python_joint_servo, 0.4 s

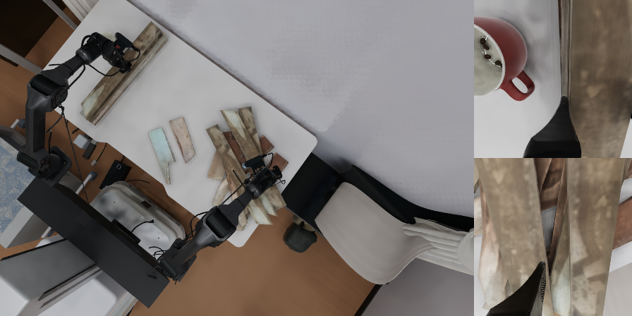R joints -13 136 -93 0 50 -73, 437 -395 101, 1 -2 -100, 88 -48 2, 99. L joints 8 141 -107 2 59 8, 474 366 111, 1 1 -100, -5 -100 -1, 61. Camera 356 -325 1443, 7 5 -100, 59 -81 0
right.servo_j([-0.224, 2.372, -1.626, 0.008, 0.869, -1.272])
right.gripper.move(0.099)
left.servo_j([0.142, 2.458, -1.875, 0.036, 1.028, 0.137])
left.gripper.move(0.061)

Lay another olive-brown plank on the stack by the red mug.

right.servo_j([-0.256, 2.418, -1.706, 0.014, 0.925, -1.347])
left.servo_j([0.144, 2.465, -1.880, 0.038, 1.040, 0.148])
left.gripper.move(0.020)
